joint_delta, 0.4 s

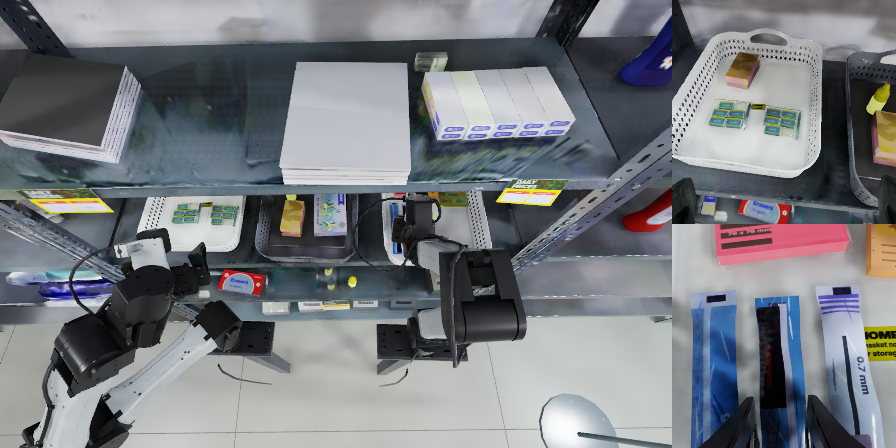R joints 5 81 22 10 5 6, 313 -219 402, 66 -3 -75, -5 -100 0, 26. L joints -41 10 53 -80 -42 -29, 119 277 640, 89 11 -45, 15 -99 4, 89. Camera -125 -44 1241, 46 3 -89, 3 -100 -2

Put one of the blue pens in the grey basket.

R498505490497494496491
